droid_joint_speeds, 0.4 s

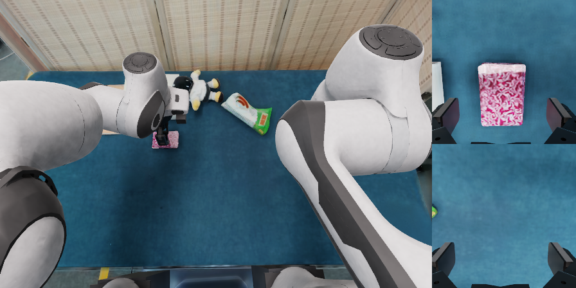R joints 1 -40 0 -153 0 112 44, 327 -243 305, -2 0 -100, -100 -3 2, 85. L joints -7 13 -9 -135 4 147 29, 495 110 94, 0 1 -100, -100 4 0, 78. Camera 114 -30 875, 38 -2 -92, -6 -100 0

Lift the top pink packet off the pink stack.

[0.00, 0.00, 0.00, 0.00, 0.00, 0.00, 0.00, 0.00, 0.01, 0.00, 0.00, 0.00, 0.00, 0.00, 0.00, 0.08]
